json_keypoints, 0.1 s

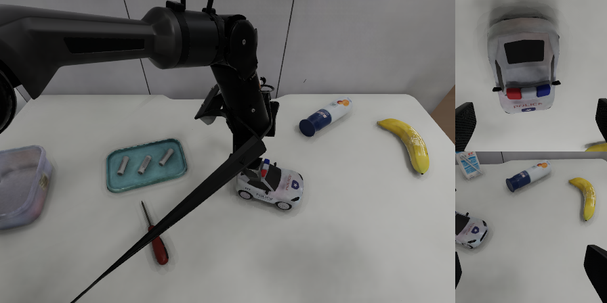R 115 -303 264, 84 7 -54, 5 -100 -5, 100. L 310 -87 115, 0 -32 -95, 93 -35 12, 100. Camera 3 -15 465, 66 -2 -75, -2 -100 1
{"right": {"points": [14.2, -311.5, 329.5, 111.3, -243.1, 267.3, 117.8, -362.5, 261.3]}, "left": {"points": [309.7, -48.8, 229.4, 365.3, -107.5, 122.4, 253.9, -65.7, 108.6]}}

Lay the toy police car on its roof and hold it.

{"left": {"points": [316.5, -59.0, 204.1, 364.5, -108.1, 88.9, 252.2, -66.6, 86.6]}}
